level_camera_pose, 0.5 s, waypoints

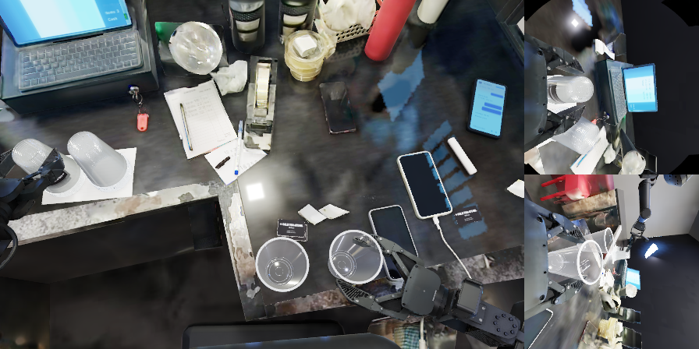R 154 661 99, -87 20 44, 45 0 89, 80. L -444 630 295, -4 48 87, 100 0 4, 79. Camera 747, 0 93 37, 100 0 0
R538665275413520544545500589080 L389657324496548587600500504079

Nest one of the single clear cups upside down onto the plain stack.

R537659278413518546547504588063 L392647318496549587600501504092
